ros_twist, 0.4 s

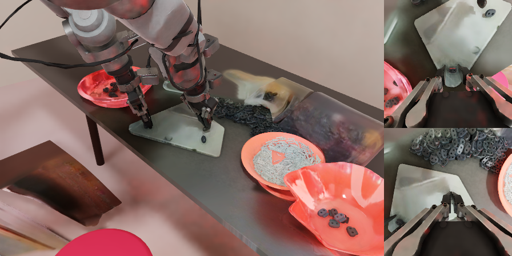R 647 -60 32, 32 10 -94, 30 -95 0, 8. L 534 52 20, 29 -9 -95, -30 -95 0, 29. Camera 234 -652 573, 42 68 -61, 85 -53 0

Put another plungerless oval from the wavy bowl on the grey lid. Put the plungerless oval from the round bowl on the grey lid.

right_twist: {linear: {x: -0.001, y: 0.003, z: -0.015}, angular: {x: 0.01, y: 0.00, z: 0.02}}
right_gripper: {position: 0.021}
left_twist: {linear: {x: -0.001, y: -0.001, z: 0.000}, angular: {x: 0.00, y: 0.00, z: 0.00}}
left_gripper: {position: 0.030}
